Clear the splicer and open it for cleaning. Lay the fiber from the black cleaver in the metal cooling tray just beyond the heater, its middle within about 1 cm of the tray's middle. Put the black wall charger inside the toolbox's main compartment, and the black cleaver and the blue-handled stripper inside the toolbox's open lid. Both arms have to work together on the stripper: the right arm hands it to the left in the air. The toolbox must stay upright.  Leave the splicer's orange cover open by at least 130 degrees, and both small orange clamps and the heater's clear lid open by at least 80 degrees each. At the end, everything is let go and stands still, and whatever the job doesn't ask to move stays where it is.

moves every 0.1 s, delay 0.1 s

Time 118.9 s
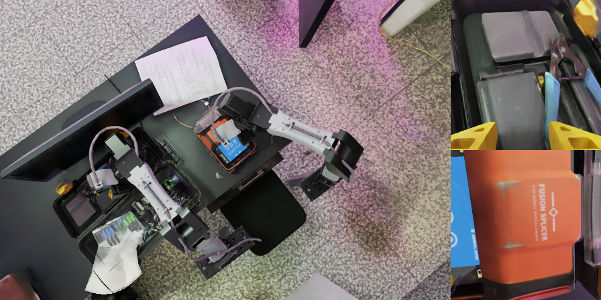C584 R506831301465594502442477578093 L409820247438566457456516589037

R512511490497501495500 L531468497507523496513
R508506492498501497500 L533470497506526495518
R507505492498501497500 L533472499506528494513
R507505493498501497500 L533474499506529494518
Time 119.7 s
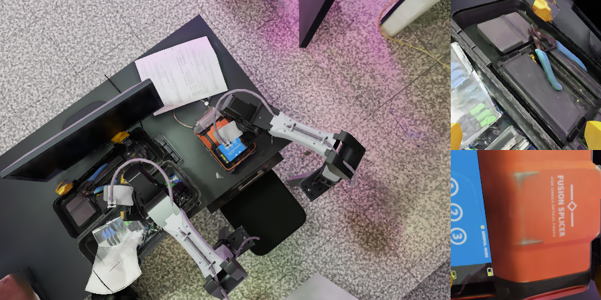C584 R508832301466594502442477578094 L426799241431572498500503600085

R508492491497501497500 L527493495501520492506
R509490490497501497500 L519500501500515494500
R508490489497501497500 L512502504501510495500
R509490488497501497500 L508502504501506497500
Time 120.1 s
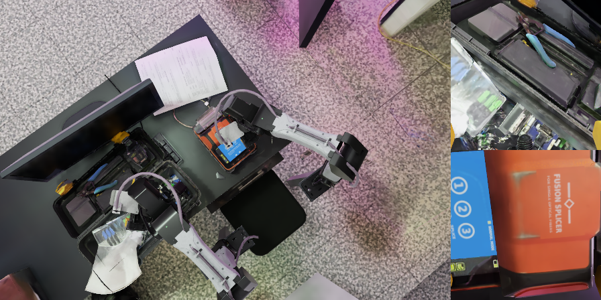C584 R509829300466594502442477578094 L432796238436576508516502599093

R509489487497501497500 L506501503502504498500
R510489485497501497500 L505501502502503498500
R510489484497501497500 L505501502502503498500
R512491482497501497500 L504500502502502499500
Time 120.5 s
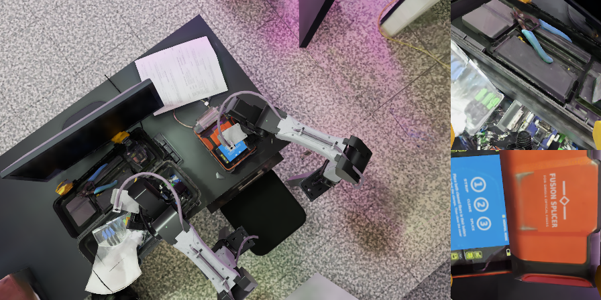C584 R512825297466594502443477579094 L433796239437577510519502598093

R512493480497500498500 L503499501
R514496479498500498500 L502499500
R515498478
R516502477498500498500
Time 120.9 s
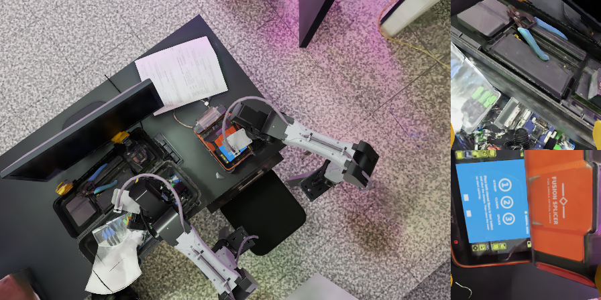C584 R516822292466594502442478579094 L434796239438577512520500598093

R516505478498501498500
R515509480
R515512481500502498500
R514515484502503500500
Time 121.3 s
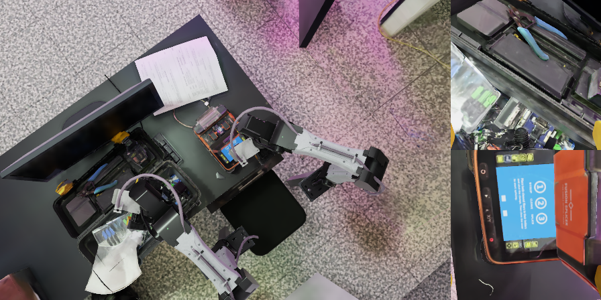C584 R521822285466594501442478578094 L434796239438577512520500598093

R511516487503504501500
R508516492505505502500
R505515496506505503500
R504514499508506504500
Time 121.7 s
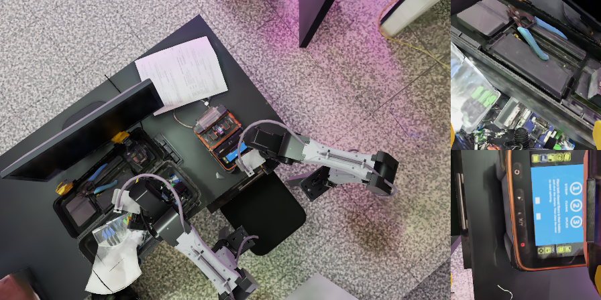C584 R525827278464593503442475578094 L434796239438577512520500598093

R503513501508506504500
R506508499507506503500
R508503496506505502500
R506484497504504501500
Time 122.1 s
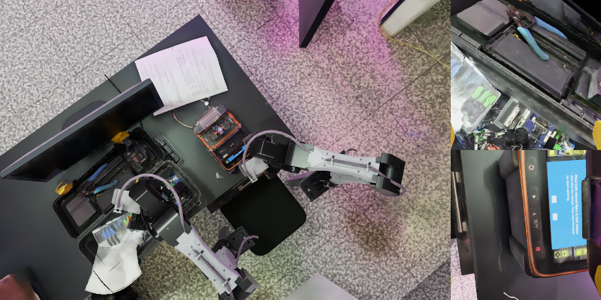C584 R527831276461591509445469578094 L434796239438577512520500598093

R502468500502503500500
R489460512501503500500
R472455522501501503500
R468461528501500501500
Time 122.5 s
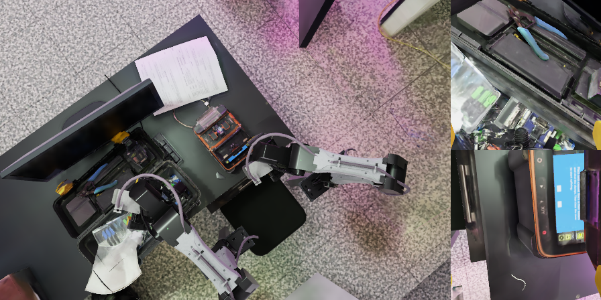C584 R529824275464593510446470579094 L434796239438578512520500598093

R469472530501499498500
R466476530500497498500
R465479532500497498500
R472484524500497499500
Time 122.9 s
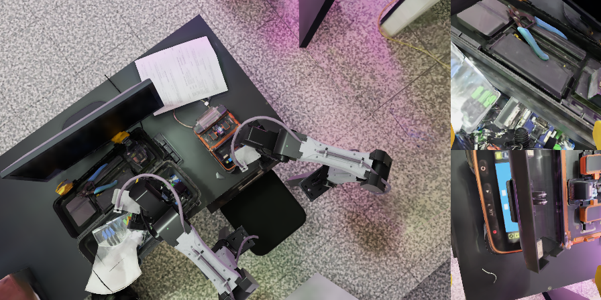C584 R520817285468594511446473580094 L434796239438578512520500598093

R472486524501497500500
R470486527501497500500
R465486533501497499500
R473490525
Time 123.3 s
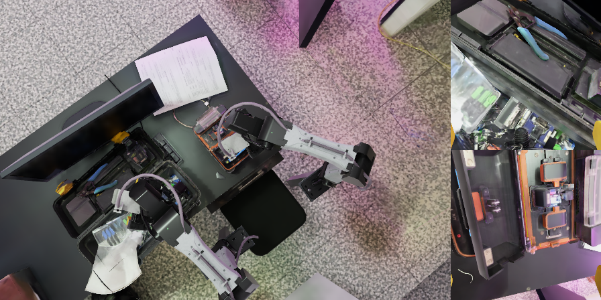C584 R512814293471595511444474579094 L434796239438578512520500598093

R474500524
R474507524
R473511527
R477508521
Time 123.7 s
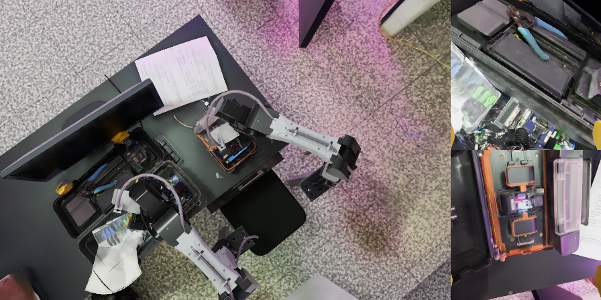C584 R506816300473596511443475578094 L434796239438577512520501598093

R483508514
R486508510500499503500
R490511508
R494517506
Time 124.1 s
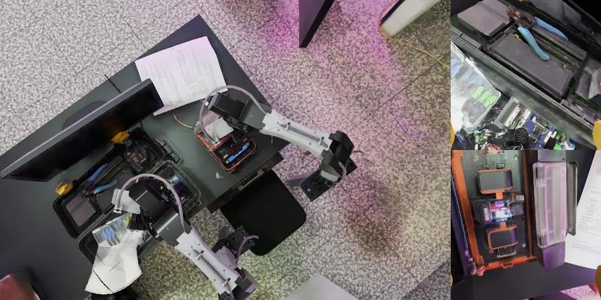C584 R502818304471595511443474578094 L434796239438577512520501598093

R496518504
R497517504
R497516504
R497517504
